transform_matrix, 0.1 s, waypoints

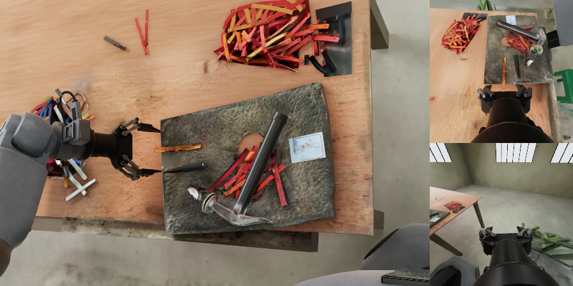R 297 -458 254, 76 28 -59, 37 -93 2, 90. L 306 574 14, 4 -41 -91, -99 -13 1, 90. Camera 145 -39 874, 18 48 -86, 5 -88 -47
right matrix: 0.538 0.365 0.759 0.297 0.230 -0.931 0.285 -0.458 0.811 0.021 -0.585 0.254; gripper: 0.090
left matrix: 0.123 -0.991 0.044 0.306 -0.905 -0.130 -0.406 0.574 0.408 0.010 -0.913 0.014; gripper: 0.090

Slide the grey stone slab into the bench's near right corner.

left matrix: 0.129 -0.990 0.057 0.327 -0.890 -0.141 -0.434 0.525 0.438 0.005 -0.899 0.014; gripper: 0.089
